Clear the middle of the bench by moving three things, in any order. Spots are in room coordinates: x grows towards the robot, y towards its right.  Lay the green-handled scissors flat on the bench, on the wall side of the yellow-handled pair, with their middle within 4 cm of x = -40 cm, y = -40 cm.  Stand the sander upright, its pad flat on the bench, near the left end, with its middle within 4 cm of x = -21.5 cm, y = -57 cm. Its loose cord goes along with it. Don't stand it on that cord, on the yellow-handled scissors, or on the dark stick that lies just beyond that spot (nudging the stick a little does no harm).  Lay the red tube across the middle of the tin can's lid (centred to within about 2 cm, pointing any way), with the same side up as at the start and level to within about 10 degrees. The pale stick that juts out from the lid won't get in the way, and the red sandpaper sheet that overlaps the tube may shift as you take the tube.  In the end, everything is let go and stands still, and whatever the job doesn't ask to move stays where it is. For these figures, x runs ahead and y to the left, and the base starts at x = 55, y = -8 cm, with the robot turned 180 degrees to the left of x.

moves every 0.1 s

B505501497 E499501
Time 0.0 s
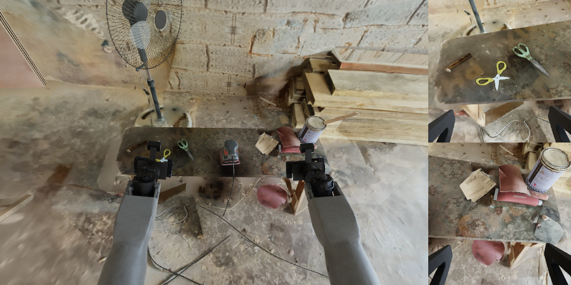C553 R585682365508560579599484502089e578652213 L442678365492559580598517497090e447652213 E500553

B510502495
B515502493
B518503492
B519504492
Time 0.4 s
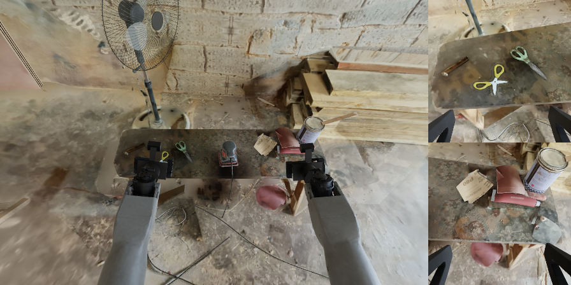C553 R585683361508560579599484502089e579652209 L442679361492559580598517497090e448652209 E500553

B519504492
B519504492
B519504492
B519504492
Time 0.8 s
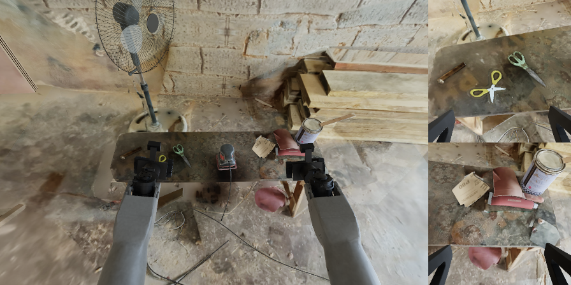C553 R587682364509560579599484501089e579651212 L443678365493559580598517497090e448651212 E500553

B519504492
B519504492
B519504491
B519504491
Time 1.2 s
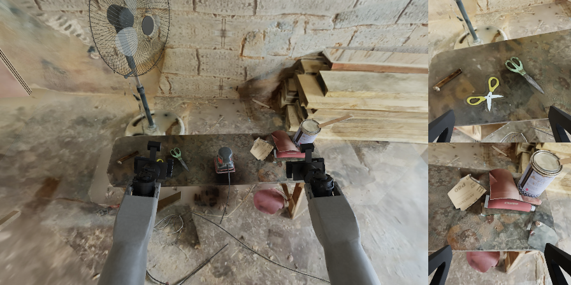C553 R590683365509560579599484501089e581653214 L446679367493559581598517496090e450653214 E500553

B519504492
B519505492
B519505492
B519505492
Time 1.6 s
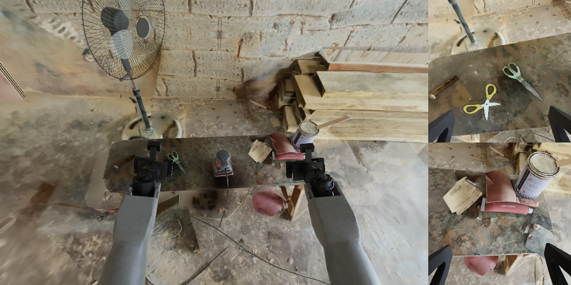C553 R589680365509560579599484501089e582650213 L446676366492559580598517497090e451650213 E500553

B519504492
B519504492
B519504492
B520504492
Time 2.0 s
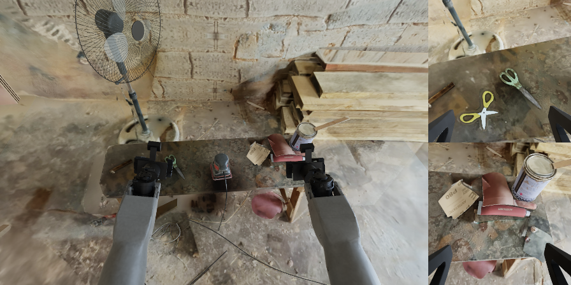C553 R586684365507560579599484503089e581653213 L443680363491559580598517498090e450653211 E500553

B520504492
B520504492
B519504491
B519504491
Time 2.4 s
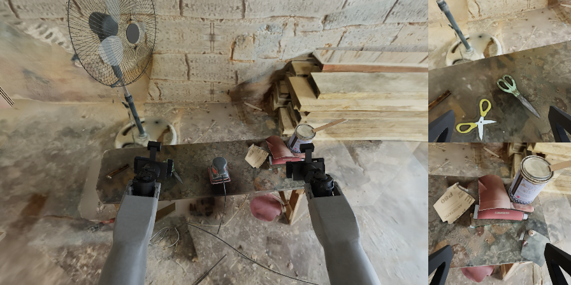C553 R587683365508560579599484502089e581652213 L444679365492559580598517497090e450652212 E500553

B519505492
B519505492
B519505492
B519504492
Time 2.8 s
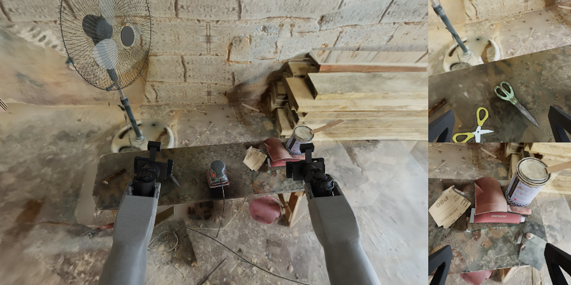C553 R590683364508560579599484502089e584653213 L447679364492559580598517498090e453653211 E500553

B519504492
B519504492
B519504492
B519504491
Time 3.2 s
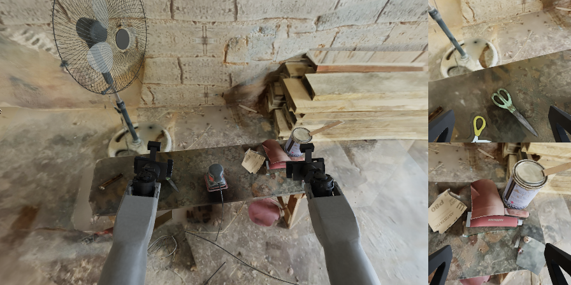C553 R586684365508560579599484501089e579653213 L443680365492559580598517497090e448653213 E500553

B519504491
B519504492
B519504492
B519505492
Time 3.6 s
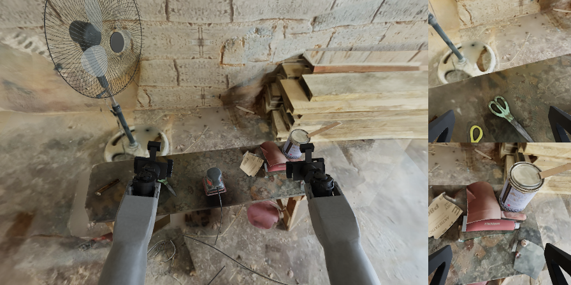C553 R589684360509560579599484501089e581653208 L446680361493559580598517496090e450653209 E500553

B519505492
B519505492
B519504492
B519504492
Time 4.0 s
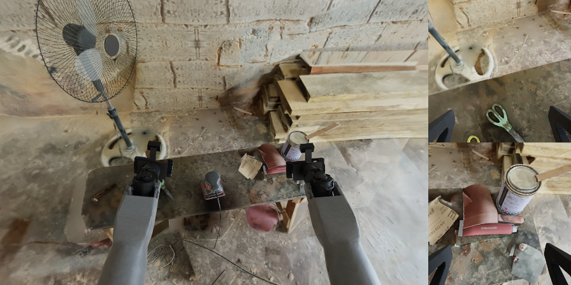C553 R591686362509560579599484501089e584655210 L447682362492559580598517497090e453655210 E500553

B519504491
B519504491
B519504492
B519504492
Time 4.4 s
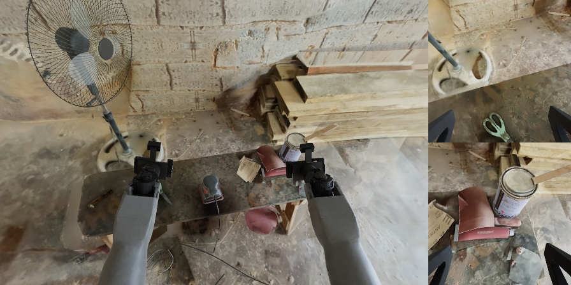C553 R588681363509560579599484501089e581651211 L445677363492559580598517497090e450651211 E500553

B519504492
B519504492
B519503492
B519503492
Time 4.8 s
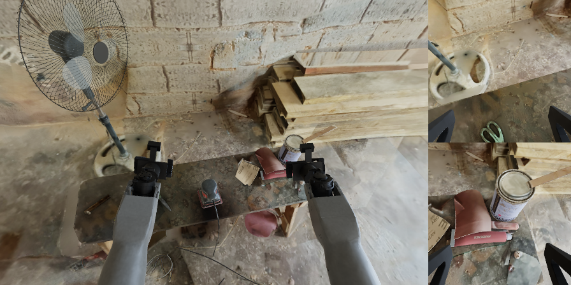C553 R588685364508560579599484502089e581654212 L444681364492559580598517497090e450654211 E500553

B519503492
B519503491
B519503492
B519502492
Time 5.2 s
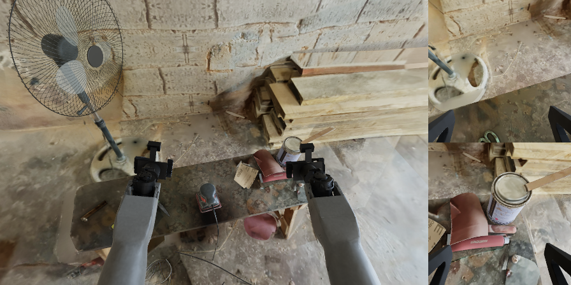C553 R587684363509560579599484501089e579653211 L443680363492559580598517497090e449653211 E500553

B519502492
B520502492
B520502491
B520502492
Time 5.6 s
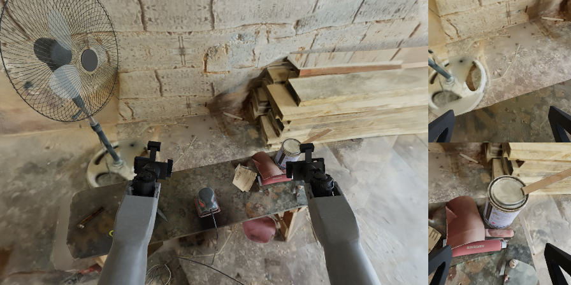C552 R586682366509560579599484501089e579652214 L443678366492559580598517497090e448652214 E500553

B515501494
B510500497
B505500499
hold
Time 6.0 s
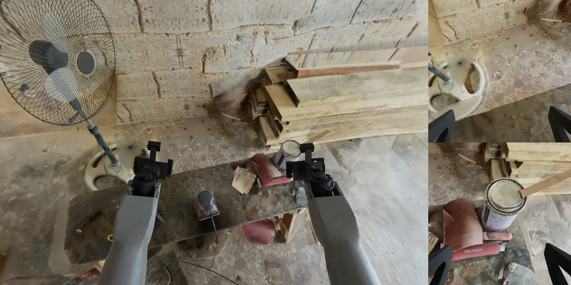C553 R588686363509560579599484501089e581655211 L445682364492559580598517497090e450655211 E500553

hold
hold
L505503498500500499500e501500499
L521511493498498497500e503500495
L540523483496497494500e505500489
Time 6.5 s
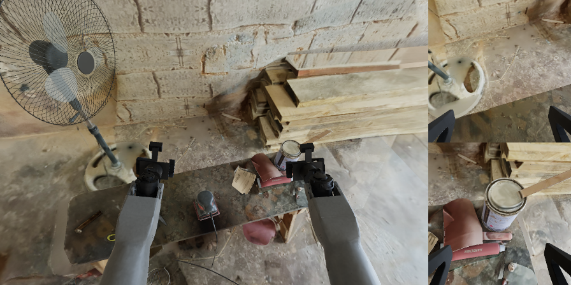C553 R588686363509560579599484501089e581655211 L449683363492559580599515499090e450655210 E500553

L560534471493497492500e508501483
L566543459489495492500e509500479
L569545450486496492500e510500479
L566543445485497493500e509499479
